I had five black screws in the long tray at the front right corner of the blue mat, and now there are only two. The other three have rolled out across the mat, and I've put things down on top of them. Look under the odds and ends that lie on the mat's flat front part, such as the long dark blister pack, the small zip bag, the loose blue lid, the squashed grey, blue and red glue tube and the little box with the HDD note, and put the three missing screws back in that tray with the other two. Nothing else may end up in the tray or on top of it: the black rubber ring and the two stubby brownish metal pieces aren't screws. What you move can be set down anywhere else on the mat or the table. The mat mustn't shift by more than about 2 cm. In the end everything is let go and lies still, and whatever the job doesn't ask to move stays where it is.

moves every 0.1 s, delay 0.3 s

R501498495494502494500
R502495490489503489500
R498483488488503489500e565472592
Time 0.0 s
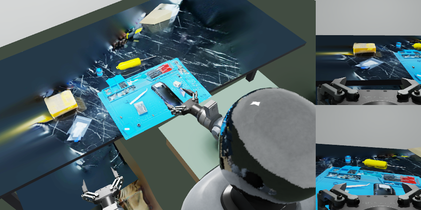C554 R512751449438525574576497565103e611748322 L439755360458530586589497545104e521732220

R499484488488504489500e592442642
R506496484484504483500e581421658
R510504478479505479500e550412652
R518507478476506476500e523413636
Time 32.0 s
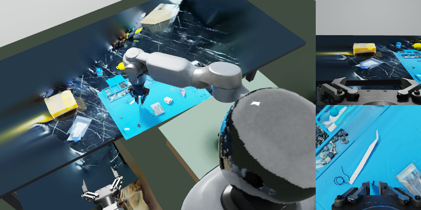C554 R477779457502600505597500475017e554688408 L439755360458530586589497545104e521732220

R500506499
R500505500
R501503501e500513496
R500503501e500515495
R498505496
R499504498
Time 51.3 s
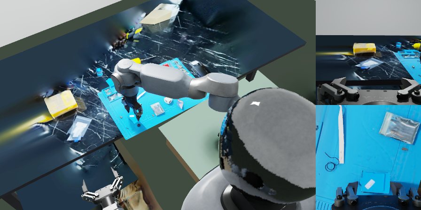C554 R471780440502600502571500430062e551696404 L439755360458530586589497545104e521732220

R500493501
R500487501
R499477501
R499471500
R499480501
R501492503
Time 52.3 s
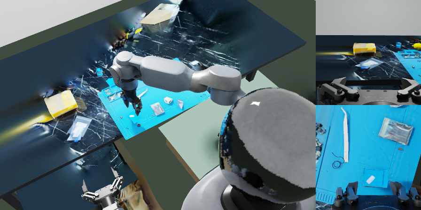C554 R470771441502600502571500429062e553690407 L439755360458530586589497545104e521732220

R498500494501487499495
R495499489503476498484
R493498485505467498487
R492498482505462498477
R492498482505460499484
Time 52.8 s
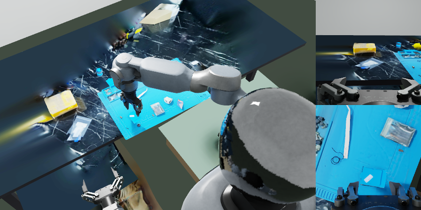C554 R470772439503600503580499440057e553690407 L439755360458530586589497545104e521732220

R493501484506460500476e510504503
R494503485506461500483e513504504
R495508483505461501486
R495509486505460502494
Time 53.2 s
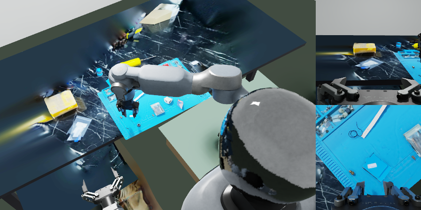C554 R467771433502599512600500490033e555689408 L439755360458530586589497545104e521732220

R498512489505461502500
R498513490505463502500
R500511492503473502500e511484508
R500509494501482501500e506479507
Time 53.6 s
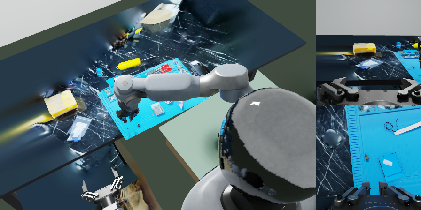C554 R464774428491598518589500546017e561689411 L439755360458530586589497545104e521732220

R500501501502491500500
hold
hold
hold
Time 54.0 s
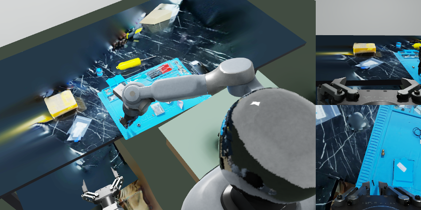C554 R463779425482597517568500573017e565685413 L439755360458530586589497545104e521732220

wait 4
R499502501
R497505500
R496505500e492487501
R498505499e492482502
R500501504
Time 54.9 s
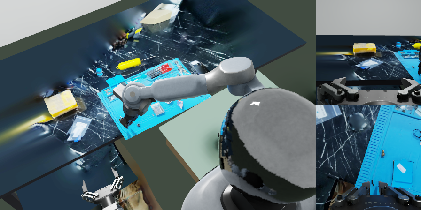C554 R462779425482597517567499574017e565684413 L439755360458530586589497545104e521732220

R501502502
R500503499
R500503499e494485501
R501504498e493482501
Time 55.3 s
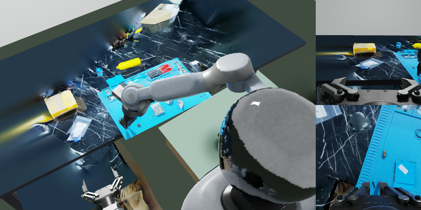C554 R462780425482597517567499574017e562680414 L439755360458530586589497545104e521732220

R500500500
hold
hold
hold
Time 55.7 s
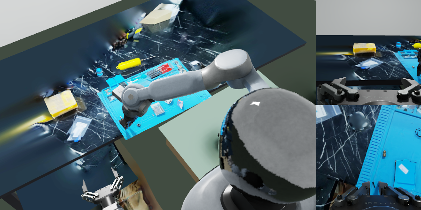C554 R462780425482597517567499574017e561676414 L439755360458530586589497545104e521732220

R501503499500500500489
R501504499500500500489
R500503499500500500493
R500502498
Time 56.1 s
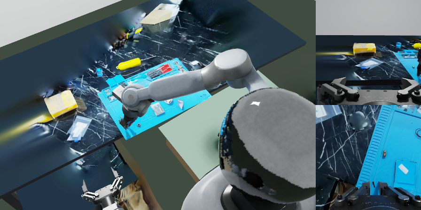C554 R462780425482597517567499574015e561675414 L439755360458530586589497545104e521732220

R500502498
R500502498
R500498498
R500493498
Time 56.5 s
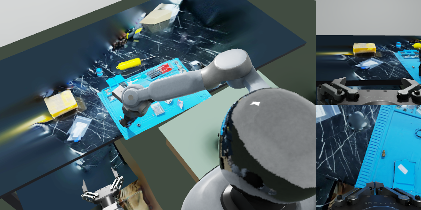C554 R462781426482597518567499574003e561675414 L439755360458530586589497545104e521732220

R508480491e507477505
R515468486e516470507
R511477491
R503492494
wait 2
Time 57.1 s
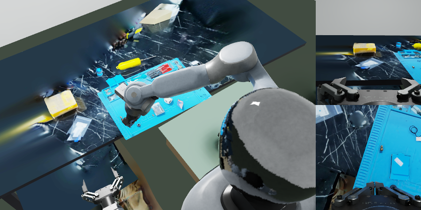C554 R466773422482597518567499574003e564669415 L439755360458530586589497545104e521732220

hold
R509499507
R517500512
R534499524
R546499530
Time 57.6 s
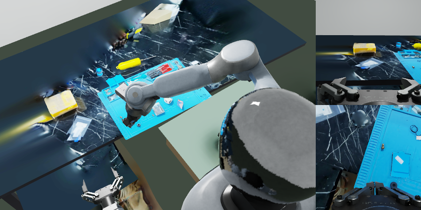C554 R467773422482597517567499574003e566668416 L439755360458530586589497545104e521732220

R555499537
R555499535e548484502
R555499535e546481499
R556498537
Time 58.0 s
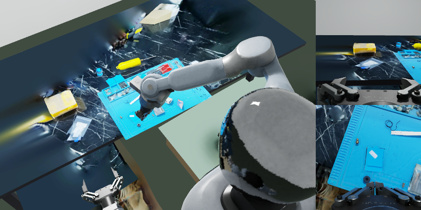C554 R481772432482597518567499574003e579665418 L439755360458530586589497545104e521732220

R556498536
R556499536499501500500
R555498537e520465493
R558497542500500499500e515465492
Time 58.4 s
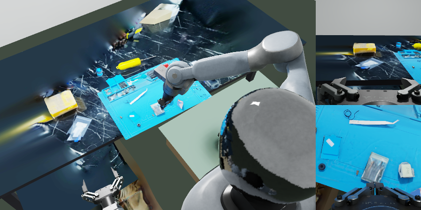C554 R504772447482597517567499574003e598660418 L439755360458530586589497545104e521732220

R558496544
R559498543500501498500
R552499536e507485495
R546498534
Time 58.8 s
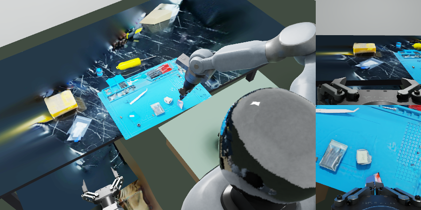C554 R526772461481597515566501575003e607649415 L439755360458530586589497545104e521732220

R529509523500501499500
R516521514
R505522505e481501505
R504516502e480496504
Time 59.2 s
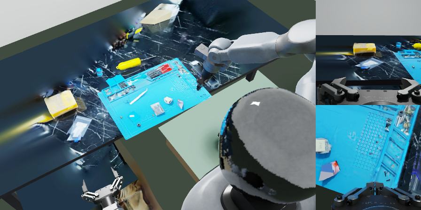C554 R545773473483597515566500575003e611645413 L439755360458530586589497545104e521732220

R502506502501500499510
R501501502501500500510
R500499502500500500508
hold
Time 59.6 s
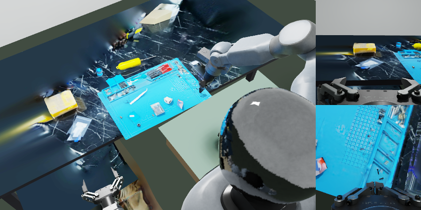C554 R547780475483598514567500574004e607646414 L439755360458530586589497545104e521732220

hold
hold
hold
R500494500
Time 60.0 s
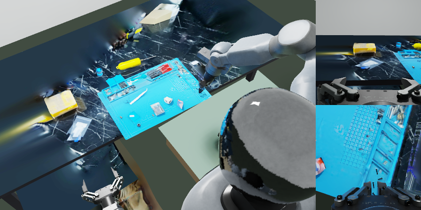C554 R548780476483598515567500574012e606646414 L439755360458530586589497545104e521732220

R500488500
R499479500500500500514
R500475500500500500514e494475494
R499483500501500500510e492479496
R500493500
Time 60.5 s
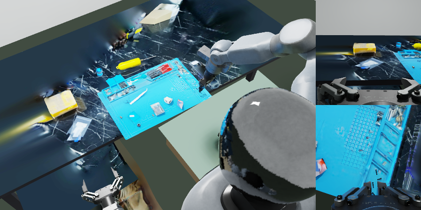C554 R548777476484598514567500574014e606644414 L439755360458530586589497545104e521732220

R501501498
hold
hold
hold
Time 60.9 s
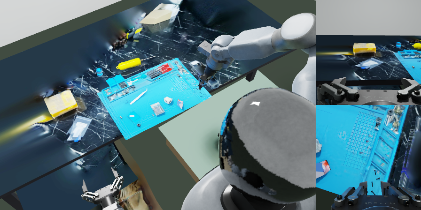C554 R548771476484598515567499574025e605639413 L439755360458530586589497545104e521732220

R503492497500500501511
R506484494500500501511
R511469489500500500533e511472487
R514458485500500500528e514464481
R511462488500499500530
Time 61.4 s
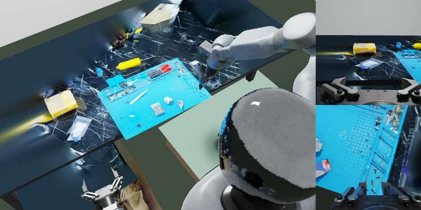C554 R549770475484597515567500574031e607637411 L439755360458530586589497545104e521732220

R507475489499500500517
R504489493499500500509
R501496497e495491497
Re493493499
